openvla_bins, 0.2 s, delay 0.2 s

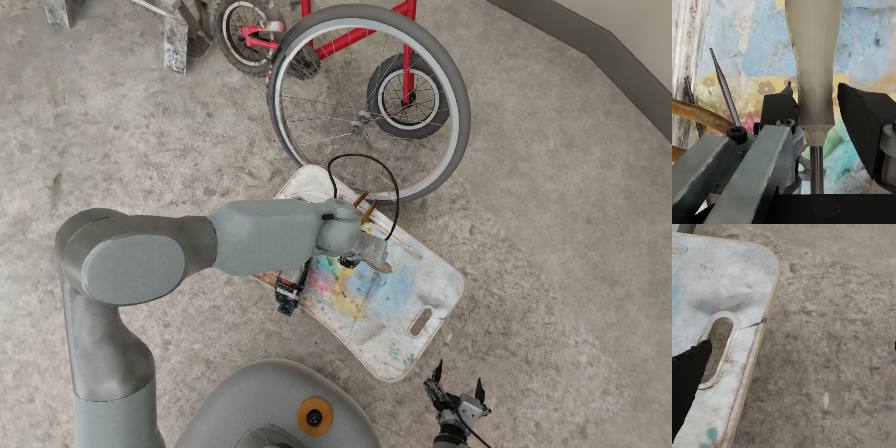R 293 342 884, 35 -57 74, 90 42 -10, 92. L 62 81 953, 22 25 95, -41 90 -14, 23. Camera 1080, 0 -23 -97

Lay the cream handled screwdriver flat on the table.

128 128 128 128 128 128 255 132 141 127 124 137 175 0
